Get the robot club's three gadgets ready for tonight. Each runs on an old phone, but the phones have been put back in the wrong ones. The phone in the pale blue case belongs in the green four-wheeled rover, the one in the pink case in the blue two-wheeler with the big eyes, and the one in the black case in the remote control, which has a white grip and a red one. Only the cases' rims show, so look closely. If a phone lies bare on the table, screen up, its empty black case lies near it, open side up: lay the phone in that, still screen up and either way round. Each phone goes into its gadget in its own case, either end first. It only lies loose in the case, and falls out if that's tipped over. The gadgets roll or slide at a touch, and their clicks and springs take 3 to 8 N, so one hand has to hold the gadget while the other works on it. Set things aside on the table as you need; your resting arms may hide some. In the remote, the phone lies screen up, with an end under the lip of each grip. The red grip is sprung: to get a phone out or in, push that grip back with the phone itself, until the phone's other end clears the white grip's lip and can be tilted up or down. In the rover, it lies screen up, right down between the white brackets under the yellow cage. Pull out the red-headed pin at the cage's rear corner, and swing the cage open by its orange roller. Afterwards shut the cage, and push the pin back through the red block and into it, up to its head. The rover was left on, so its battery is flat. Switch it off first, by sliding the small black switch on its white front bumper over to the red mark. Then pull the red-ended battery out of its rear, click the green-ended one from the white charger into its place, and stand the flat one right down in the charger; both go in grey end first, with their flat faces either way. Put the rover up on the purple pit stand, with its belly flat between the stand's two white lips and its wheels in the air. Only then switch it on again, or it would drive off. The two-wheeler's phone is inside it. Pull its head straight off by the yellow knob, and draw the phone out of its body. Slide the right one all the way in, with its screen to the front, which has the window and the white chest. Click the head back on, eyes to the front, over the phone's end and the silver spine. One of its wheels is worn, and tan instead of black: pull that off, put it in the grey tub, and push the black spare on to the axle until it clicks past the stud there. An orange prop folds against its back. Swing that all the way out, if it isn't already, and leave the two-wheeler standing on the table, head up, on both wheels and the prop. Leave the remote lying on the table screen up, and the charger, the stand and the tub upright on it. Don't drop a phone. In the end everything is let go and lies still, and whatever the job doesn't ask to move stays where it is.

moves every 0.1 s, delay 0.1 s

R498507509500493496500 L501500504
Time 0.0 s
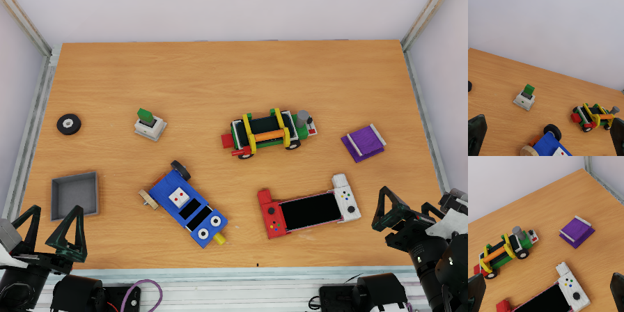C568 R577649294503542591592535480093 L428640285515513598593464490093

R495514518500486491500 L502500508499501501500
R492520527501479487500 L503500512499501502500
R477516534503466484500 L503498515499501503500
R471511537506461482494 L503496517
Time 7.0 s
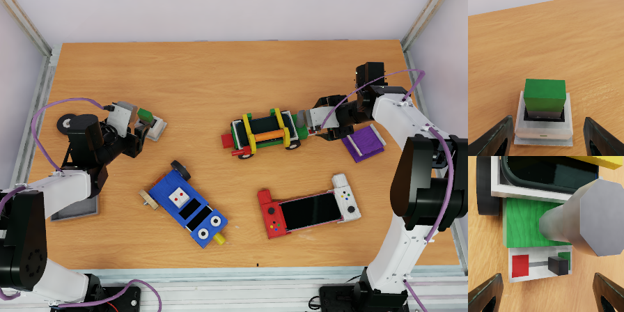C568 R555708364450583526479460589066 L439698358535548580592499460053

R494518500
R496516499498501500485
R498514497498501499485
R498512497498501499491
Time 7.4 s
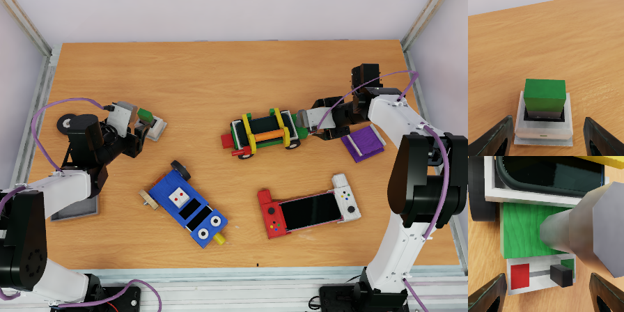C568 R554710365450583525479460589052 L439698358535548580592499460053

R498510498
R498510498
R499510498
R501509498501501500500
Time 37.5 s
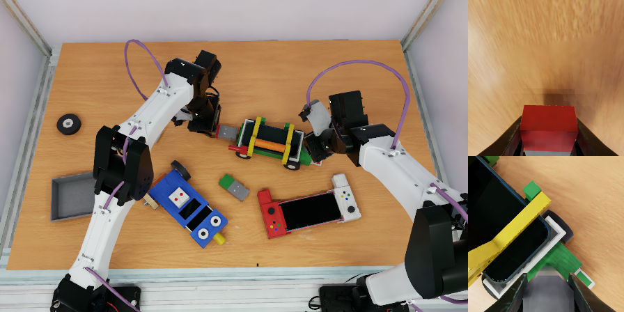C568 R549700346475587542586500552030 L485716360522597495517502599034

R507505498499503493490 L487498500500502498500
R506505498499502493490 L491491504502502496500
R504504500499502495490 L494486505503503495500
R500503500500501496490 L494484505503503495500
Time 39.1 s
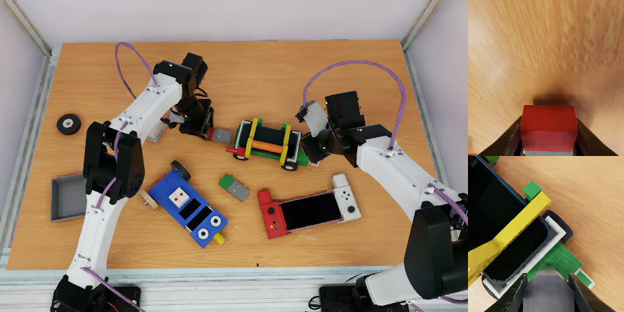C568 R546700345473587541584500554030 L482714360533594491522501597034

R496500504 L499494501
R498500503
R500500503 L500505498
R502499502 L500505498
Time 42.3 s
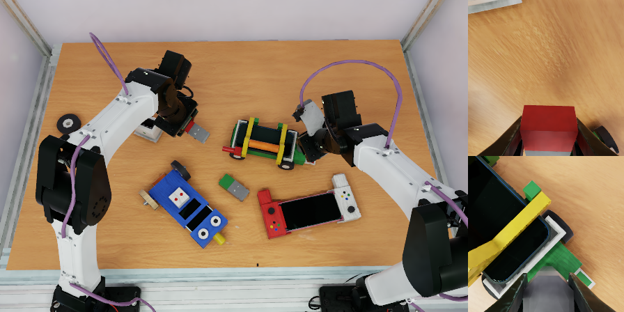C568 R545700346472587541584501554030 L468702358515596522560473576034

L489475518524512508490
L489474518524512509490
L489473518524512509490
L490472519525512508490
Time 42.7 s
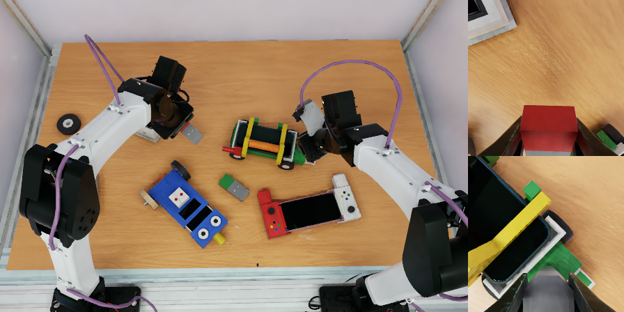C568 R545700346472587541584501554030 L465700358513594532569469565034

L489473519525511508490
L489472519525511508490
L488471521525511508490
L487470522525511508490
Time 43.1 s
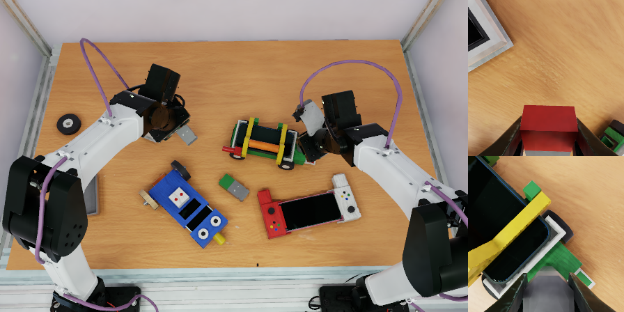C568 R545700346472587541584501554030 L463697358513589544580465548034

L485470522525510508490
L484470522525509508490
L485469522526509508490
L486468522526510508490
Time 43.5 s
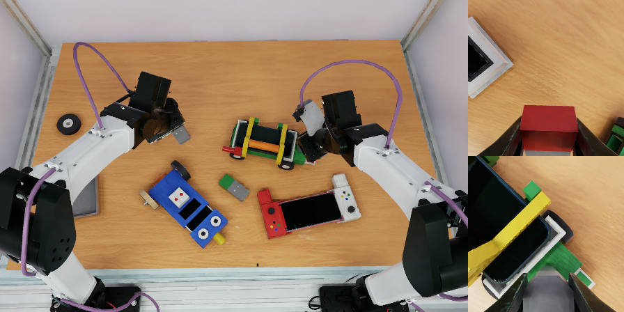C568 R545700346472587541584501554030 L460696358513584553586464535034

L486467521526510507490
L484465522528511508490
L484463521529512508490
L484461521531514509490
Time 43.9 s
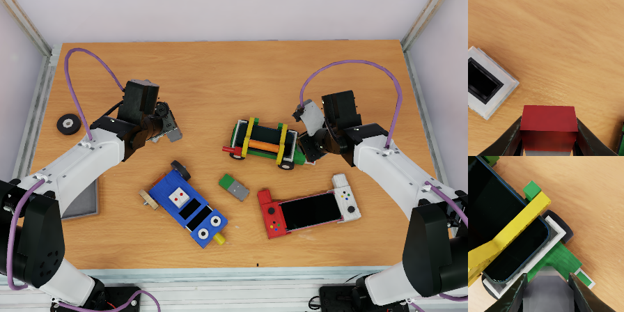C568 R545700346472587541584501554030 L454693359514575565593468517034

L485459521532516509490
L487459521532516508490
L488459521532517508490
L490459520532516507490
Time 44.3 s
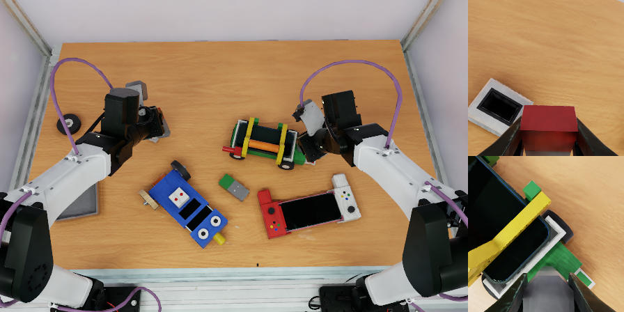C568 R545700346472587541584501554030 L449691360518565574596473500034

L492460518531516507490
L493460516529515506490
L495460516528514506490
L496462515527512505490
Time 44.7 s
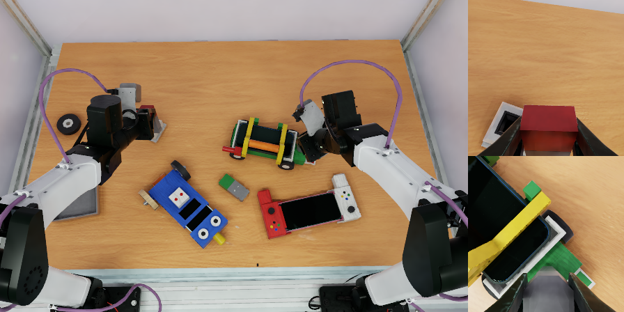C568 R545700346472587541584501554030 L445689362525554580597480483034

L496464513526511505490
L497468511523510504490
L496471511521509504490
L497475511520508503490
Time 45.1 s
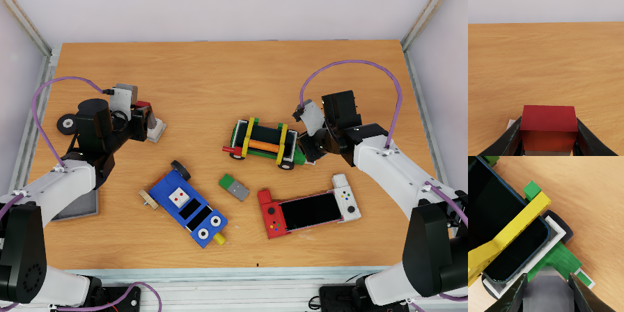C568 R545700346472587541584501554030 L443686363531544584595488471034

L497480510518507503490
L497489509518507503490
L496496509517507503490
L496497508515506502490
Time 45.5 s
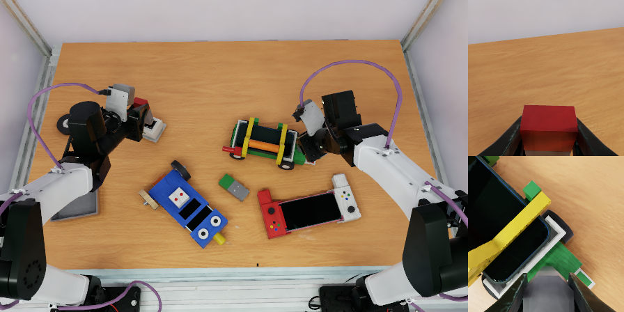C568 R545700346472587541584501554030 L442688363536538585593493464034

L498494508513504502490
L500489509513503501490
L500489509513503501490
L499491507511502500490
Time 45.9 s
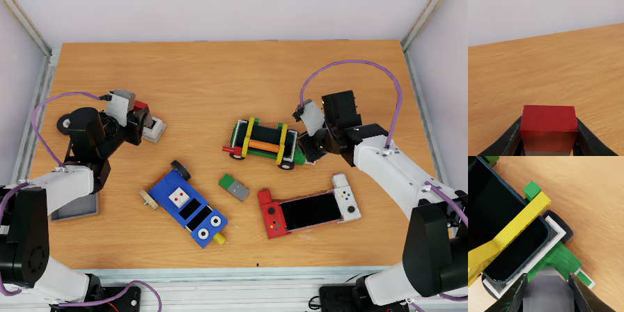C568 R545700346472587541584501554030 L442690364538534586592496461034

L498494506509501500490
L498493506509500500490
L499494507508500500490
L499495507508500500490
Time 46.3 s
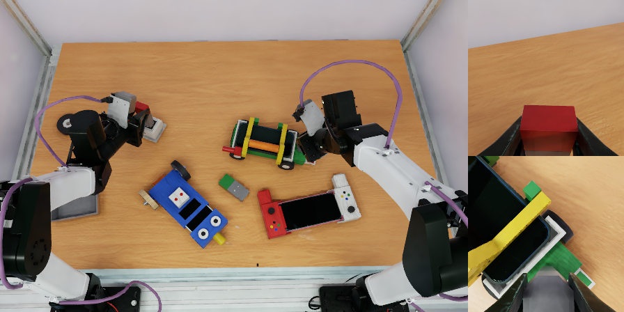C568 R545700346472587541584501554030 L442691364538534586592497460034

L498493506507500500490
L498490506508500500490
L498488506508500500490
L498488506508500500490
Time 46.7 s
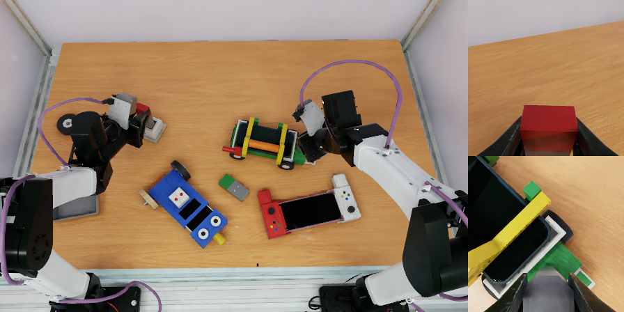C568 R545700346472587541584501554030 L442692364539533586592497460034

L498489506507500499490
L499490505506500499490
L499491504505500500490
L500492503504500500490
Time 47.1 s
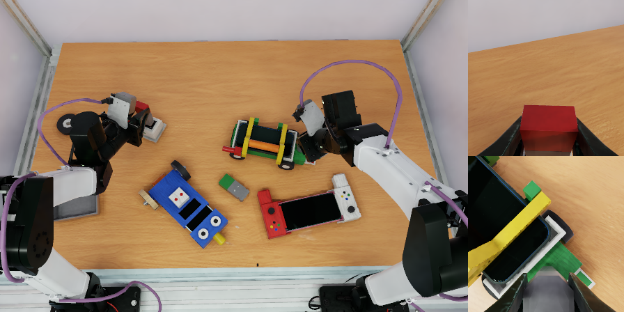C568 R545700346472587541584501554030 L442690365539529587592499460034

L500495502
L500498501
hold
hold
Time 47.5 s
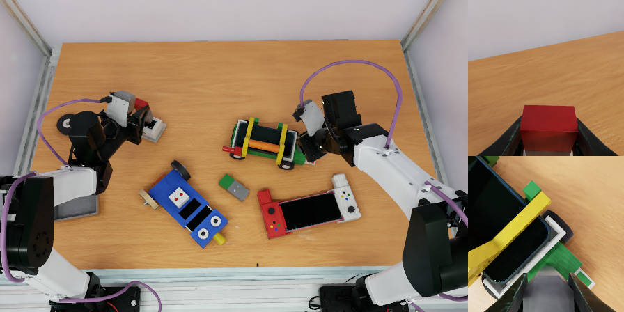C568 R545700346472587541584501554030 L442689366539527588592500460034

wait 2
L499503498500499499490
L499505496
L499505495501499499490
L499503497
hold
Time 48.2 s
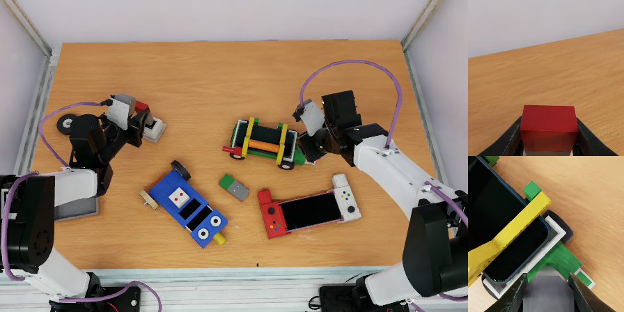C568 R545700346472587541584501554030 L442691364539527588592500460034

L499497501
L499498500
hold
hold
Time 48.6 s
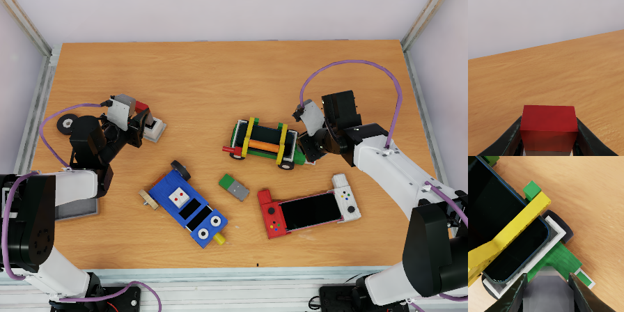C568 R545700346472587541584501554030 L442690364539526588592500460034

hold
hold
hold
L499502500
L498504500
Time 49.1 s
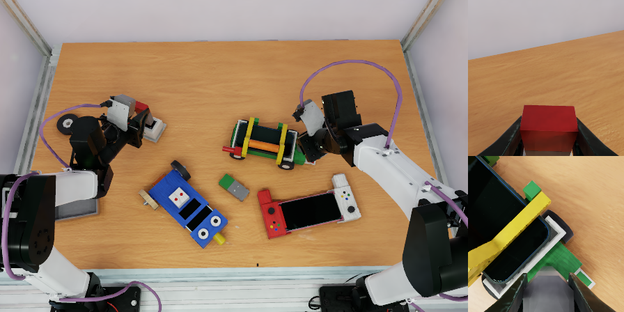C568 R545700346472587541584501554030 L442691364539526588592500460034

L498507500
L498509501
L499509501
L500508501
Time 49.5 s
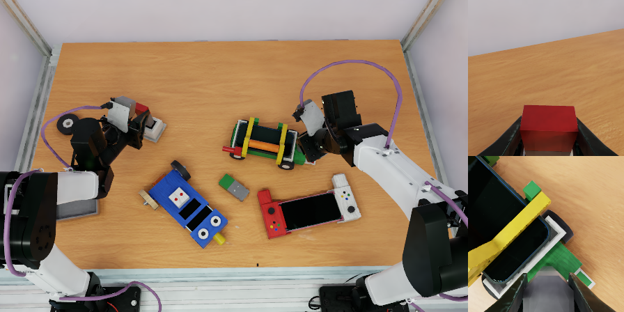C568 R545700346472587541584501554030 L441693364539527588592499460034

L499507501
L500507500
L500505500
hold
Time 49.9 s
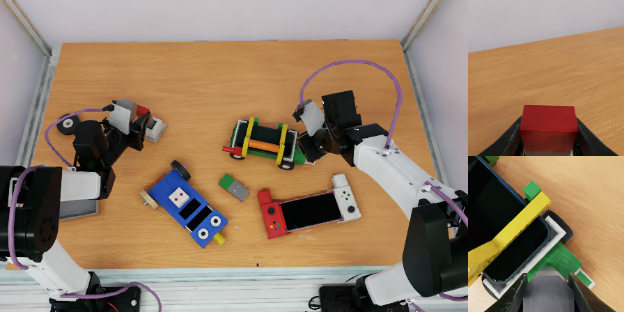C568 R545700346472587541584501554030 L441695364539526588592499460034

hold
hold
hold
hold
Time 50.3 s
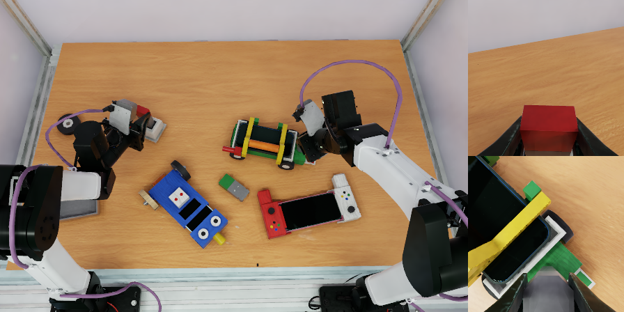C568 R545700346472587541584501554030 L441695364539526589592499460034

hold
L500505500
L500509500
L500511500
L500510500
L500505501
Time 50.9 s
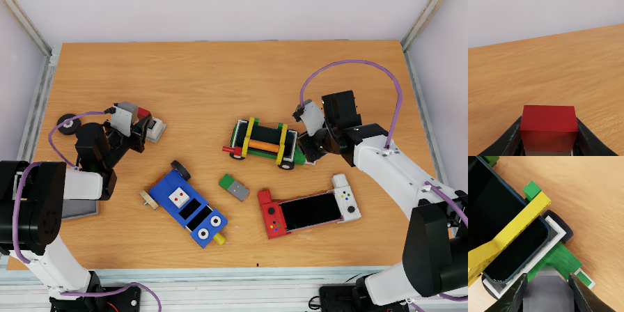C568 R545700346472587541584501554030 L441699364538527588592499460034

L500504501
L500504501
L500505500
L500503500
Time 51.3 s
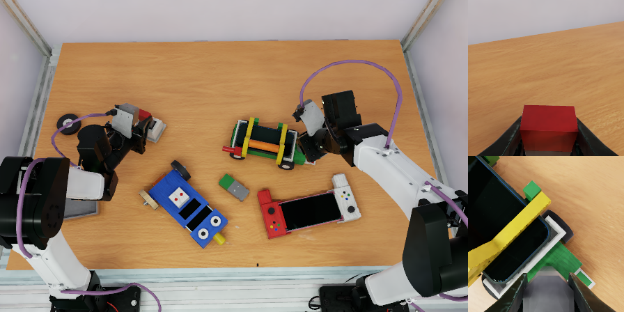C568 R545700346472587541584501554030 L441701364538527588592499460034

hold
hold
hold
hold
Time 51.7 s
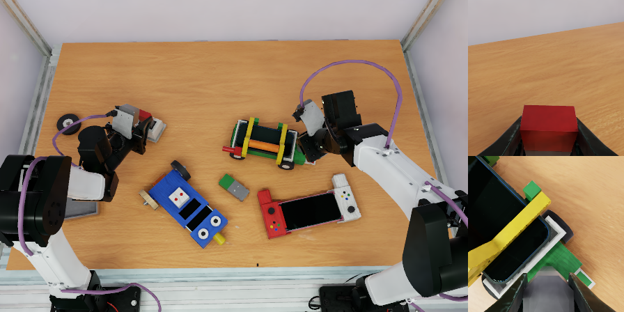C568 R545700346472587541584501554030 L441701364538526589592500460034

L500501500500500500519
L500501500500500500519
L500501500500500500516
hold
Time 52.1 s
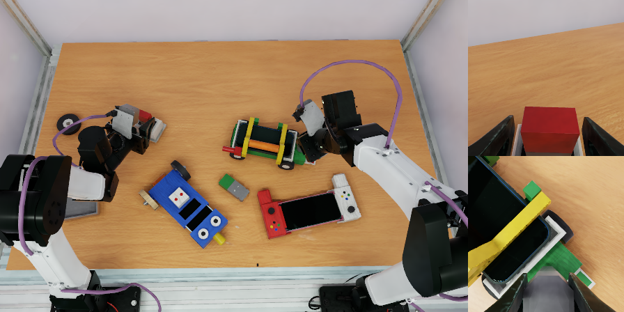C568 R545700346472587541584501554030 L441701364538525589592500460051

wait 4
L497491492
L494481485
L494473478499503501500
L496462477501506503500
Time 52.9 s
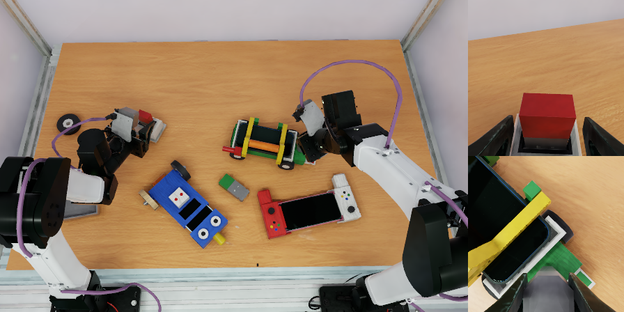C568 R545700346472587541584501554030 L439697360537526589592499461052

L502464476501511505500
L508476472498515507500
L511486469495517508500
L512490467493518509500
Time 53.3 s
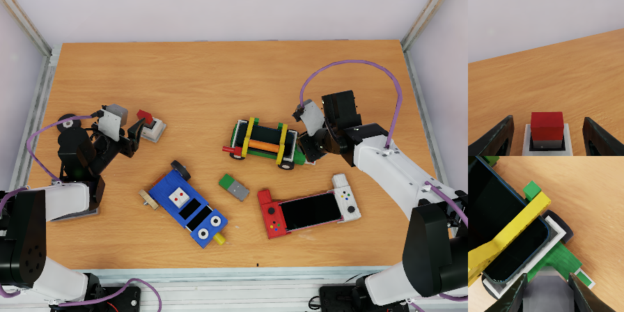C568 R545700346472587541584501554030 L439687356543525587589504455052

L512491467494518509500
L512492469494518508500
L513494473495517508500
L514494476495517507500
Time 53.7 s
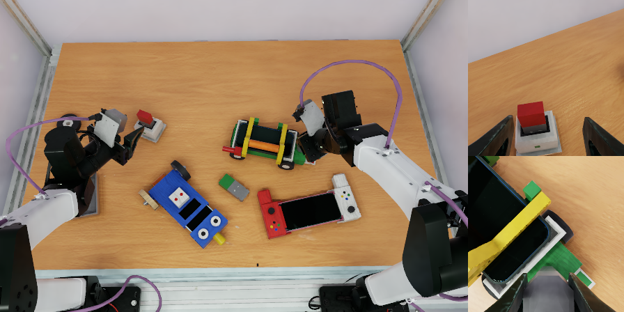C568 R545700346472587541584501554030 L441684348551532580582508444052

L515491479497517508500
L516489480498518508500
L517490480498519508500
L518492480498519508500
